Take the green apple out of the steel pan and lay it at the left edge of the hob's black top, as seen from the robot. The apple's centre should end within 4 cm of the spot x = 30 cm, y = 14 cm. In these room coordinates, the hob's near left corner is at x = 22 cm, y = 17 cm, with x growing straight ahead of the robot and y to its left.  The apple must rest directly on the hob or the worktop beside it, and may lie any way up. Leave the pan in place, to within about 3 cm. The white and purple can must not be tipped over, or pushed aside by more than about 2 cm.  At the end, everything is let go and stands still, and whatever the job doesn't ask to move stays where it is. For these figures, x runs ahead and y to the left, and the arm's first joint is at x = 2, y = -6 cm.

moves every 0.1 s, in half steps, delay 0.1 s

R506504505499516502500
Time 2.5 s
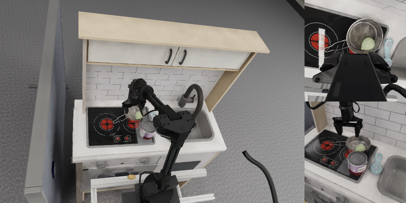C549 R528689387506600505409508458052

R508514509498532503500
R515518514498540503500
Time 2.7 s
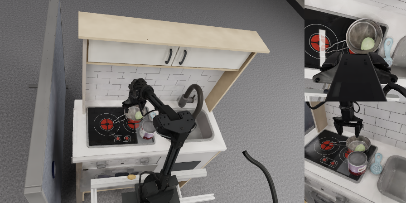C549 R529689388506600505407508465052

R516522512496540505500
R515526509496538505494
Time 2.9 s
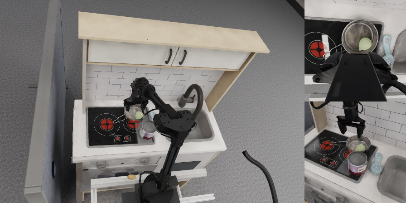C549 R531690390506600505403506478052

R514526511496538505494
R511526511496540505494
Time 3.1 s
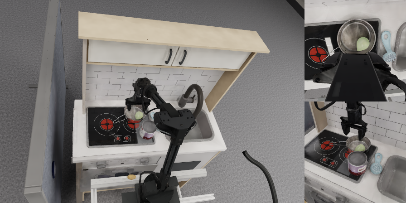C549 R532691390505600503400505492048

R510526513499540504500
R505520506500522503500
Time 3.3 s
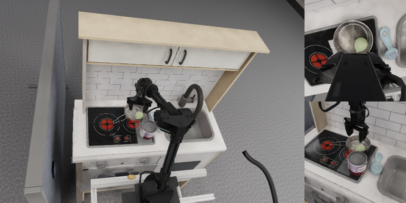C549 R534693392504600501400504506045

R504520505499520504500
R502520507499524504500
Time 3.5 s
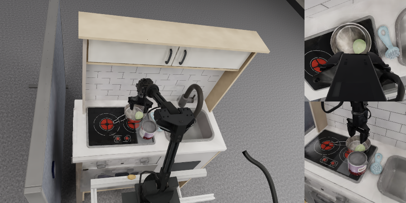C549 R535694392503600501401503514044

R505522506498526503500
R504522505498526503500
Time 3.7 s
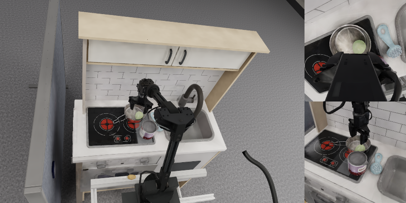C549 R535695393503600500403502522044

R502522507499524504500
R501522506499524504500
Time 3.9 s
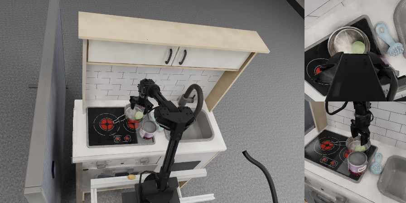C549 R536696393502600500405502531044

R502518504500518503500
R499512502500506503500
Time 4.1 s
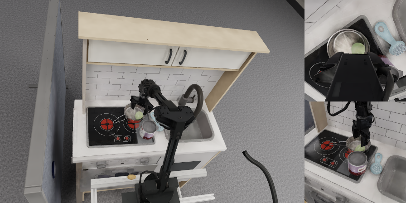C549 R537698394501600500408501538044

R497508500
R496508499
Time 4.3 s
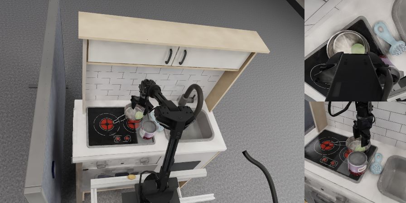C549 R537698394501600500408501540044

R496508499
R496508499
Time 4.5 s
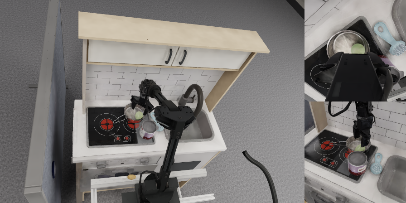C549 R537698394500600500408500540044

R497508498
R497506498
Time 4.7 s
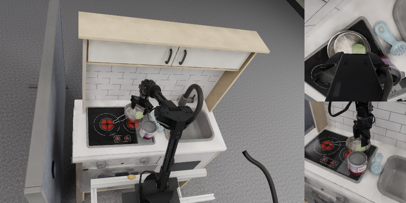C549 R537698395500600500408500540044

hold
hold
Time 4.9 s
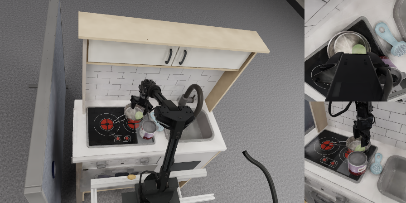C549 R536698395500600501408499540044

hold
R499518494
R499532489
R499534484
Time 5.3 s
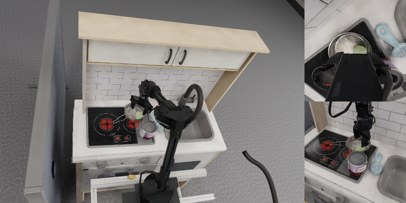C549 R536700395499600502408498540044

R493522492
R486512502
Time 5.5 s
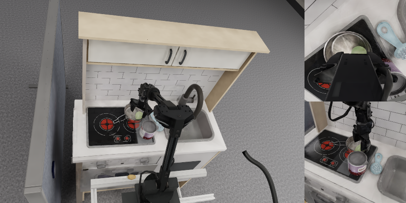C549 R536703394499600502408499540044

R488510503
R490514503
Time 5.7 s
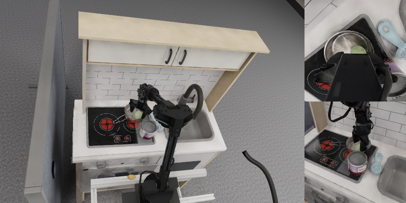C549 R536704394499600501409499541044

R492510504
R492512504
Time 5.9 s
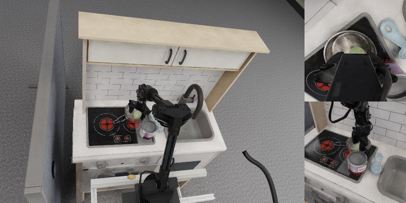C549 R535706394500600500409500541044

R492508504
R495508504
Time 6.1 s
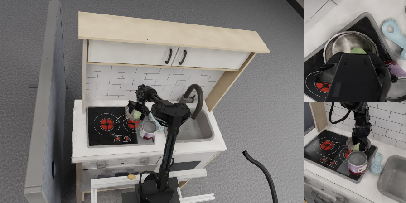C549 R535707394500600499409500541044

R496506502
R496504502501500498475
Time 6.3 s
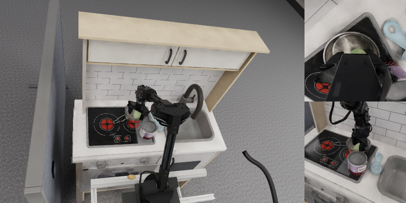C549 R535708394500600500409500541044

R496500502501500498475
R496500502500500500485
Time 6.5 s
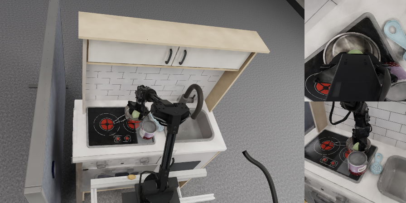C549 R535708394500600500409500541033

R497500500500500500488
R499500502501498498488
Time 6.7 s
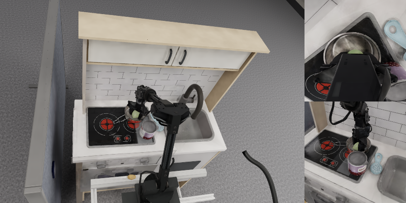C549 R535708394500600500409500541031

R497498500501498498488
hold
hold
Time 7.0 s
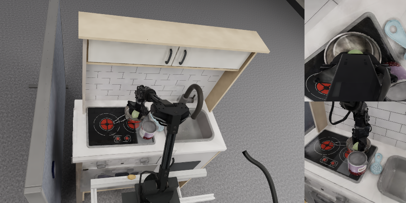C549 R534708394500600500409500541031

hold
hold
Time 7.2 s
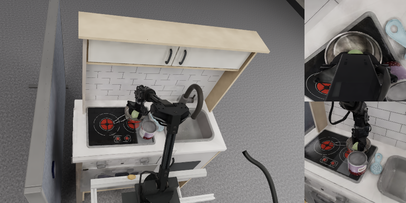C549 R534708394500600500409500541031

R499472502
R497444500
R486434492
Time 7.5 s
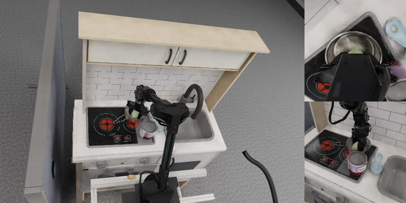C549 R534707394500600499409500541031

R473428486
R454448472
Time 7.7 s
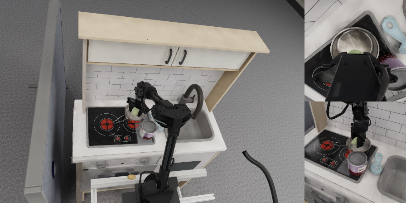C549 R532701393500600499409500542031

R441466465
R442478463
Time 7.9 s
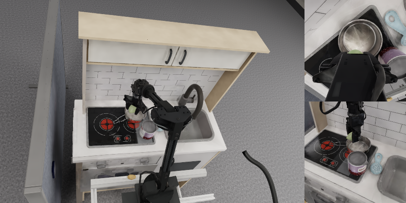C549 R527696392499600501410499543031

R442490458
R440498454
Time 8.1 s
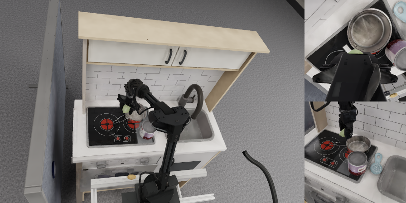C549 R521694389499600502410498543031

R443502453
R443506456
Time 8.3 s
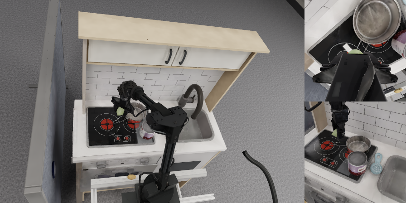C549 R517695386499600501410499543031

R440512456
R443512459
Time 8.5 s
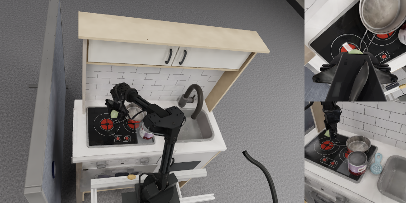C549 R510695381499600500410499543031

R445520457
R448526460
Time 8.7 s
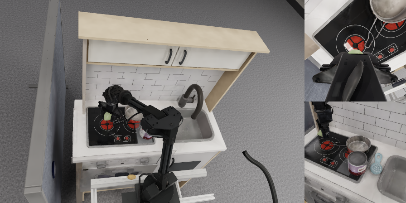C549 R504696378498600501410498543031

R452530461
R471520472
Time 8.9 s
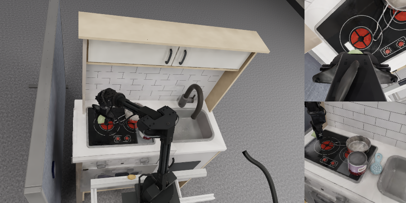C549 R499698374498600501410498543031

R482522481
R485526486
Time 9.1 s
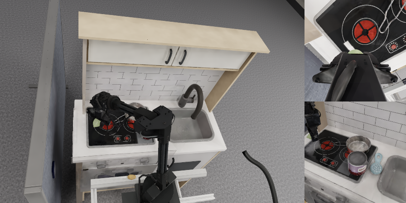C549 R496700372498600501409498542031

R487528485
R488524486
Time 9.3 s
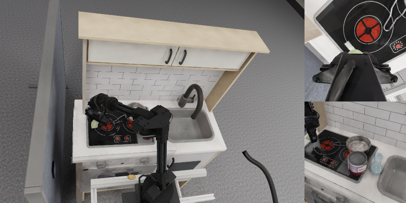C549 R494702371498600501409498542031

R491518488
R498516493
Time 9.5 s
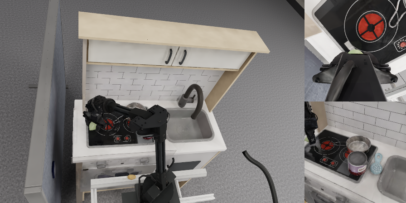C549 R493704370498600501409498542031

R502516497
R504516498
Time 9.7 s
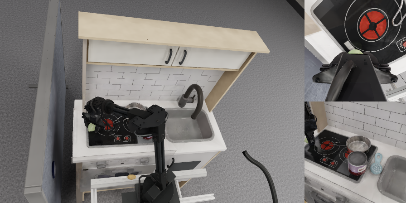C549 R492705370498600501409498541031

R505518496
R505516496
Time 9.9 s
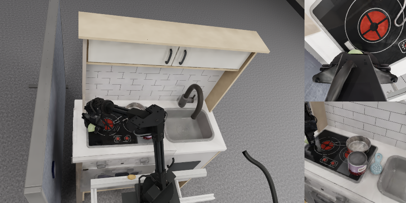C549 R492707370498600501409498541031

R505510496
R505506496
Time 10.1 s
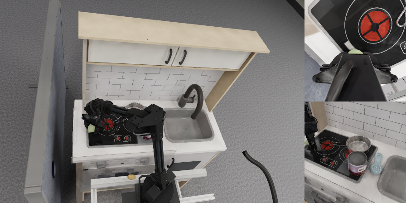C549 R492708370498600501409498541031

R505504496
R504502498
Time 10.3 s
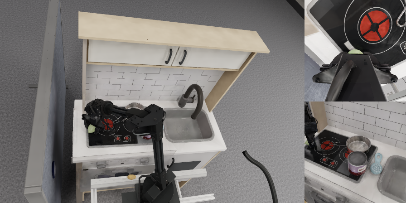C549 R492708370498600501409498541031

R504502498
R504502498
R504502498
hold
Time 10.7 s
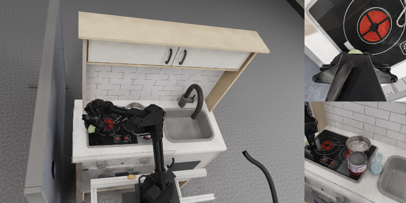C549 R492709370499600501409499541031

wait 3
R501500498500500500514
R501500498500500500513
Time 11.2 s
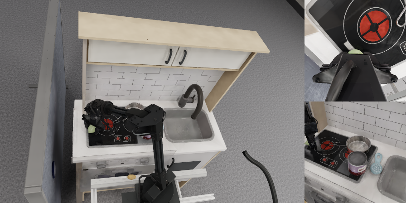C549 R492709370499600501409499541032

R501500498500500500509
R498498503
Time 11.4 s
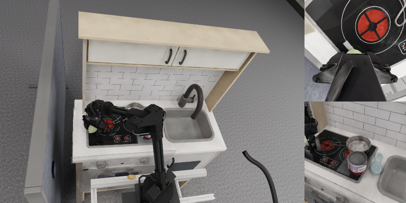C549 R493709369499600500409500541042

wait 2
R499480502
R499464502
R499434502
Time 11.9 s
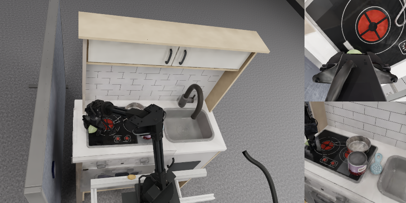C549 R493709369500600500409500541042

R499410502
R495434506
